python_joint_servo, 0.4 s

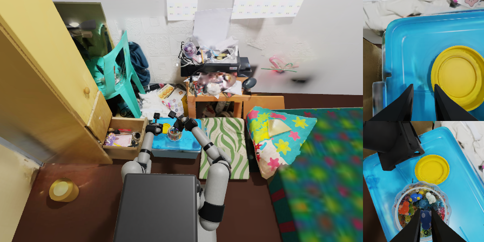R joints -25 13 -34 -95 -10 55 -49, 544 32 159, 26 53 -81, 90 -44 0, 12. L joints -13 3 -6 -79 8 54 0, 594 167 52, 58 -6 -82, -11 -99 -1, 24. Camera -166 -32 1327, 54 1 -84, 3 -100 0
right.servo_j([-0.442, 0.222, -0.586, -1.660, -0.175, 0.967, -0.847])
right.gripper.move(0.012)
left.servo_j([-0.219, 0.058, -0.106, -1.380, 0.136, 0.939, 0.008])
left.gripper.move(0.024)

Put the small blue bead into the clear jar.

right.servo_j([-0.434, 0.188, -0.596, -1.608, -0.196, 0.953, -0.827])
right.gripper.move(0.006)
left.servo_j([-0.205, 0.044, -0.090, -1.391, 0.090, 0.946, -0.027])
